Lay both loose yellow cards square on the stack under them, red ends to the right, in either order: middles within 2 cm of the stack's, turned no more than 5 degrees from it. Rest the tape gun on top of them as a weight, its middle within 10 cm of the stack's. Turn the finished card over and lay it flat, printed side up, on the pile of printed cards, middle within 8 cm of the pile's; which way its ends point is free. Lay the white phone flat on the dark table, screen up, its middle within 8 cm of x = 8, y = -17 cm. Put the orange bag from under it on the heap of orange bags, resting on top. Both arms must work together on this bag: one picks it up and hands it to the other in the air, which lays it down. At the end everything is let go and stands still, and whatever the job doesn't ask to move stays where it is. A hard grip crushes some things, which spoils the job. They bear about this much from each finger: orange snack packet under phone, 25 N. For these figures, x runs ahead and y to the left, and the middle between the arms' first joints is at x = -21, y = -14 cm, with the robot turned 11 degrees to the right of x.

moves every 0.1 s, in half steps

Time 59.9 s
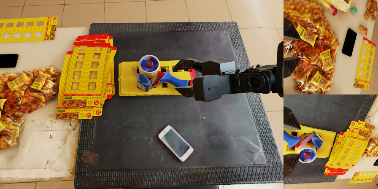C567 R530629318451579538484450585053e637549267 L371652301477580555592501538039e415600190

hold
hold
hold
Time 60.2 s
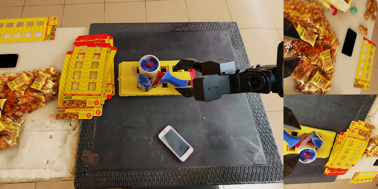C567 R530629318451579538484450585053e637549267 L371652301477580555592501538039e415600190

done
